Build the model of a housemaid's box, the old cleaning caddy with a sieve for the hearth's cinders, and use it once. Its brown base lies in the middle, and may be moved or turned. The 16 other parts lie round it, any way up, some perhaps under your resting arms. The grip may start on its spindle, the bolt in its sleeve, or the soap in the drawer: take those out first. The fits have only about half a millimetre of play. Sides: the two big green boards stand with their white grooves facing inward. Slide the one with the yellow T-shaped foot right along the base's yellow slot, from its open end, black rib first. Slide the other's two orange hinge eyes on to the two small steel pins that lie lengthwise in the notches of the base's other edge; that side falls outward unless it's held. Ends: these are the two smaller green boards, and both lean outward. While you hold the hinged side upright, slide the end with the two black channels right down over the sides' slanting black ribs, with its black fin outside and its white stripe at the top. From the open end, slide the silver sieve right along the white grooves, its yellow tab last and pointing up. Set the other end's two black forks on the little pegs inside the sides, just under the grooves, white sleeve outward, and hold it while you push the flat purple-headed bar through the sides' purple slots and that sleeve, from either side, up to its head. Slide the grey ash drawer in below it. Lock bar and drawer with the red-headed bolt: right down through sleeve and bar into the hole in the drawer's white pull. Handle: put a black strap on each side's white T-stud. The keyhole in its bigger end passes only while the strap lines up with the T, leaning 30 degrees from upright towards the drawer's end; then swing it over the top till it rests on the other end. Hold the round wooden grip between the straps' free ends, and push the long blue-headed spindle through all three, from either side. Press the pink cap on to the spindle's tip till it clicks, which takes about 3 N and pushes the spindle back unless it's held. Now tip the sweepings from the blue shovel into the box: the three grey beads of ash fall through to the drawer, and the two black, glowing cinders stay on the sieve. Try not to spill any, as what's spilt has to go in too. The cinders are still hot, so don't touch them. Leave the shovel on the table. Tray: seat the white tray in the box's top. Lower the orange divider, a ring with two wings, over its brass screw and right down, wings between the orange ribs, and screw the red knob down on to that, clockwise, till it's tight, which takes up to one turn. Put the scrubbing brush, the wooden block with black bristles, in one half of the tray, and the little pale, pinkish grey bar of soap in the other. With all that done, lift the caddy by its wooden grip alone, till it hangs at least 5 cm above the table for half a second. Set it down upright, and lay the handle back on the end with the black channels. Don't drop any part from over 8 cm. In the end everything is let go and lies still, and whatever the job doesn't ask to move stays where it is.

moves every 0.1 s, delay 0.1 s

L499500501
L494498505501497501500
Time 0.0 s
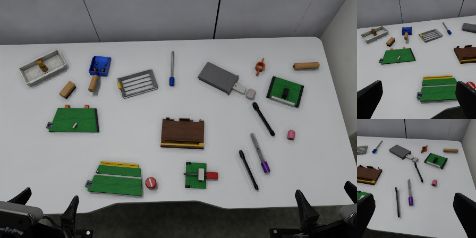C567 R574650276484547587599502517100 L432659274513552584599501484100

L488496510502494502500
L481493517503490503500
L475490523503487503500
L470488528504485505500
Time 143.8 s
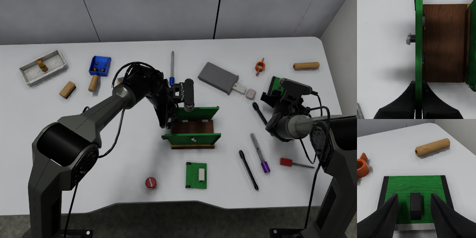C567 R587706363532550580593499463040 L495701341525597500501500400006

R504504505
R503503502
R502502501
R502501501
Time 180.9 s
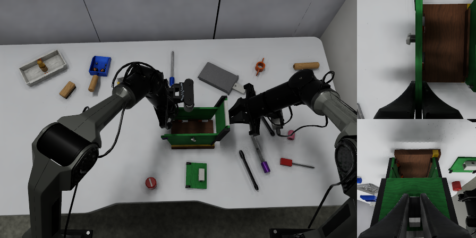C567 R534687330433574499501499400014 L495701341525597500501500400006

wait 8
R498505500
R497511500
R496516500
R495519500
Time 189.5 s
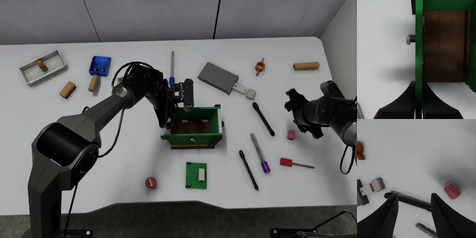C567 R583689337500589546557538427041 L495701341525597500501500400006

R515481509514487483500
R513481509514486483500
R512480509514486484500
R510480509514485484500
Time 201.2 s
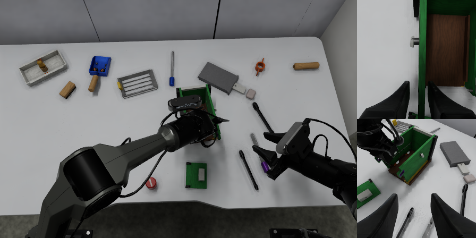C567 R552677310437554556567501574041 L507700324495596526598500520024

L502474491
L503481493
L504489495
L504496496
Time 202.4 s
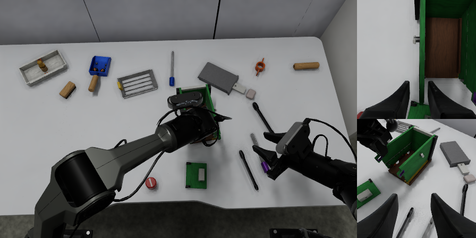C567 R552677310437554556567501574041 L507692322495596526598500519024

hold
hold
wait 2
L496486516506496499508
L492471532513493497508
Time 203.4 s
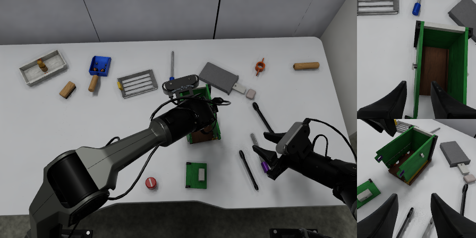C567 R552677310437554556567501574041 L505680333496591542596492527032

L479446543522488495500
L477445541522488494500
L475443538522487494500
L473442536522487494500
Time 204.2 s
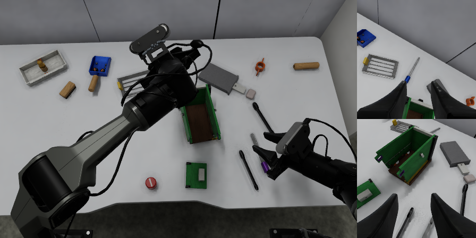C567 R552677310437554556567501574041 L492646355491564576585465539032

L466437522522488493500
L465437519522488493500
L484468512514494498500
L503499506506499503500
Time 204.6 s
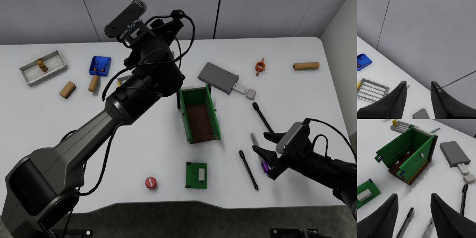C567 R552677310437554556567501574041 L483628362485547587577451540032

L509512503502502504500
L516526500498504506500
L519535498495506507500
L522540497494507508500
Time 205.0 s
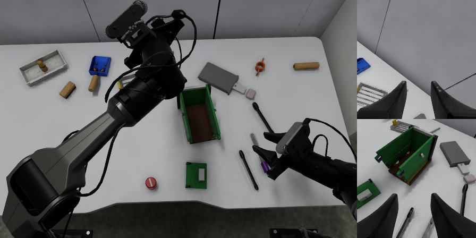C567 R552677310437554556567501574041 L485630362484546588579453539032

L523544495493507509500
L523545493493507509500
L522546492492508509500
L520546490492508509500
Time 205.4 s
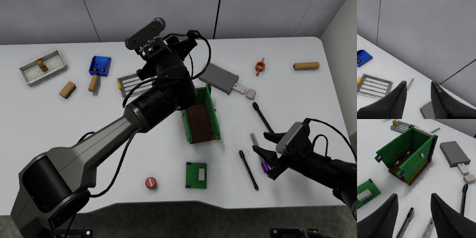C567 R552677310437554556567501574041 L491642359485551585585462537032

L519546489492508509500
L518546488492507509500
L517547486492508509500
L516547485492508509500
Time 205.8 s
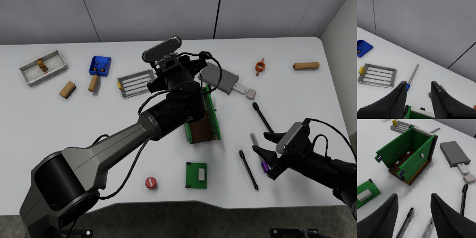C567 R552677310437554556567501574041 L498657355487558581591475533032

L514547484492508509500
L513547483492507509500
L511547482491507509500
L509544482492507508500
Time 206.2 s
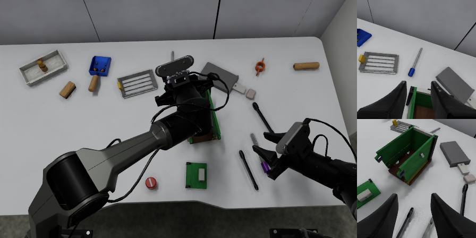C567 R552677310437554556567501574041 L501669350487562577594484529032

L506533487494505506500
L504528488495505506500
L503525489495504505500
L502525489496504505500
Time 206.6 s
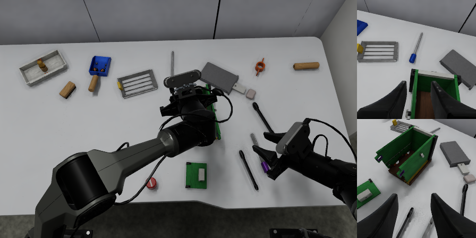C567 R552677310437554556567501574041 L504678346487567574597491524032

L501524490496504505500
L501521492497503504500
L501517494497503503500
L501516494497502503500
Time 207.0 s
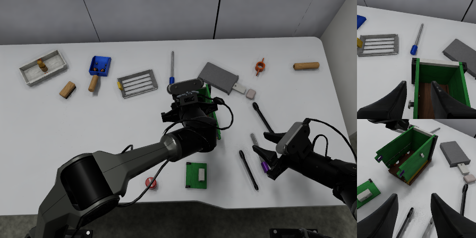C567 R552677310437554556567501574041 L504683343487569572598496522032

L500515494497502503500
L500516494498502503500
L499515494498502503500
L499513496498502503500
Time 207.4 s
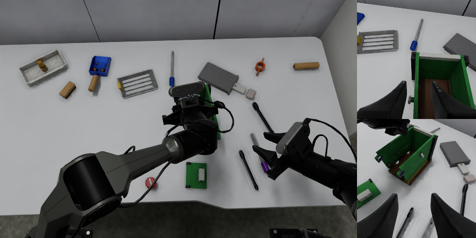C567 R552677310437554556567501574041 L505686341487570570598498520032

L499510497499502502500
L499508498
L499507499
L500506499
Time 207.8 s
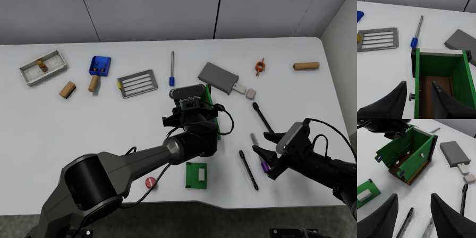C567 R552677310437554556567501574041 L505687341486570570598500519032

L500505499
L499505500
L499505500
L499505500
L499505500
L499505500
L499505500
L499504500
L499502500
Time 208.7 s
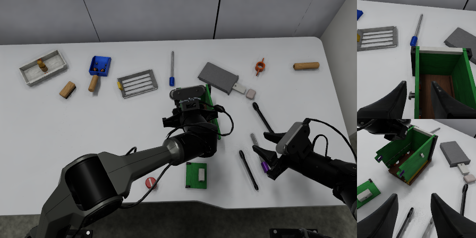C567 R552677310437554556567501574041 L505688340487571570598500519032

hold
hold
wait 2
L498504506
L497507511500499501500
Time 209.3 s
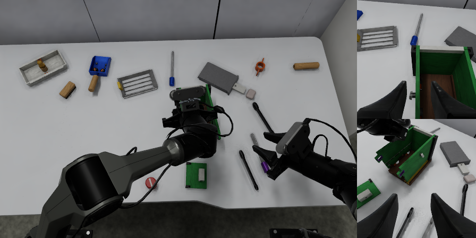C567 R552677310437554556567501574041 L505689340487570570598501518032

L496509513
L496506512
L498503512
L500501512
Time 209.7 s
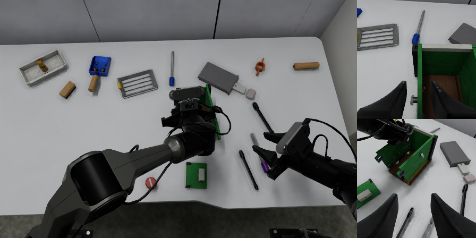C567 R552677310437554556567501574041 L503693342485571569598503519032

L500501511
L500499509
L500499509
L500500510
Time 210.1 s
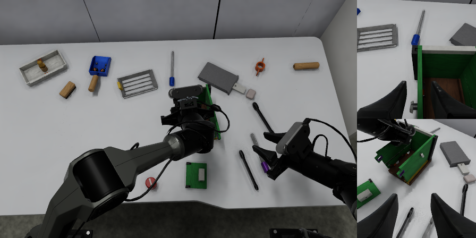C567 R552677310437554556567501574041 L503694344485571569598503518032

L500501510
L501499508
L501497506
L501495505
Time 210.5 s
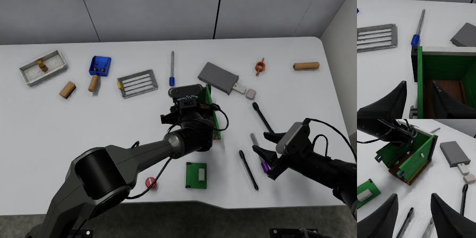C567 R552677310437554556567501574041 L503696345485571569598503518032

L501495505
L501495505
L501495505
L501495505
L501495505
L501496504
L500498502
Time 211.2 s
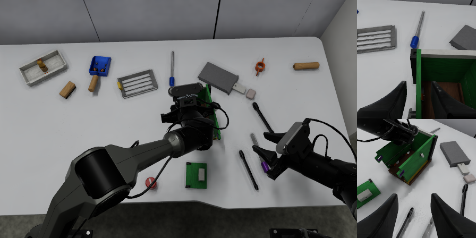C567 R552677310437554556567501574041 L503695346485571569598502519032

hold
hold
hold
L500500500500500500468
L500500500500500500468
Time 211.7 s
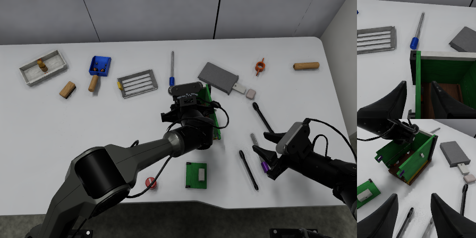C567 R552677310437554556567501574041 L503695347486571569598502519025

L500500500500500500482
hold
hold
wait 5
R494502501495503505460
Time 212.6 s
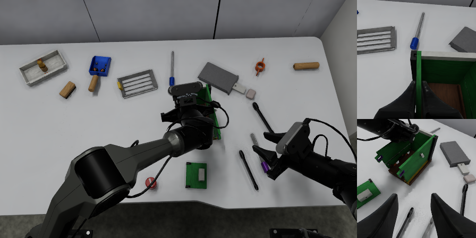C567 R552677310437554556567501574041 L503695347486570569598502519006

R489504502490505511460
R486506503486507515474
R486506503485508517493
R485506503485509517500
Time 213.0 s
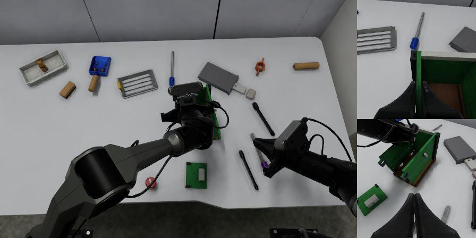C567 R549679311434552554570518569000 L503695347486570569598502519006

R485505503484509517500
R484506502484508516500
R485506501483508516500
R484506501483508516500
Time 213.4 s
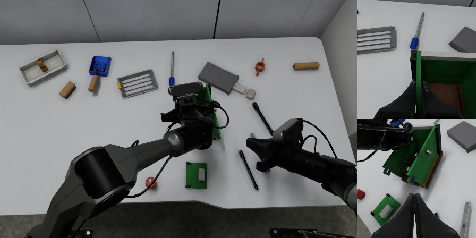C567 R545681311431550552571539558000 L503695347486570569598502519006

R484506501483508516500
R485507501483508515500
R485507501483509514500
R485508500483509514500
